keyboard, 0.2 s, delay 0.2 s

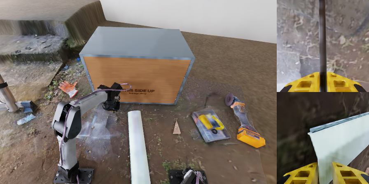R 23 773 7, -7 76 65, -8 -65 75, 16. L -171 726 485, -1 98 18, 100 3 -8, 8. Camera 807, 0 74 67, 100 0 0

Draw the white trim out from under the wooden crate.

R> s4 x16 L> x8
